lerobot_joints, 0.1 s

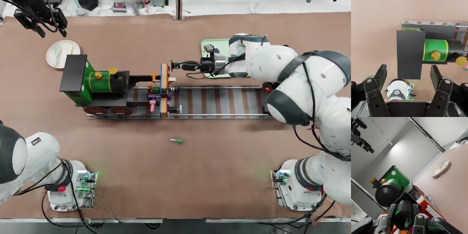R joints 59 40 -31 -114 130 93 -101, 488 23 194, 0 100 -1, 71 -1 -70, 28. L joints 44 -30 -42 -114 -19 92 5, 440 454 458, -1 0 -100, 3 -100 0, 70. Camera -92 21 1039, 35 1 -94, 0 -100 -1
{"right_j1.pos": 59.1, "right_j2.pos": 40.2, "right_j3.pos": -30.7, "right_j4.pos": -113.9, "right_j5.pos": 130.4, "right_j6.pos": 92.9, "right_j7.pos": -100.7, "right_grip.pos": 33, "left_j1.pos": 43.7, "left_j2.pos": -29.7, "left_j3.pos": -42.1, "left_j4.pos": -113.9, "left_j5.pos": -18.6, "left_j6.pos": 91.8, "left_j7.pos": 5.1, "left_grip.pos": 81}

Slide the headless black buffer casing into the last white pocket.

{"right_j1.pos": 58.8, "right_j2.pos": 41.7, "right_j3.pos": -30.2, "right_j4.pos": -112.7, "right_j5.pos": 131.7, "right_j6.pos": 93.5, "right_j7.pos": -101.8, "right_grip.pos": 0, "left_j1.pos": 43.7, "left_j2.pos": -29.7, "left_j3.pos": -42.1, "left_j4.pos": -113.9, "left_j5.pos": -18.6, "left_j6.pos": 91.8, "left_j7.pos": 5.1, "left_grip.pos": 82}
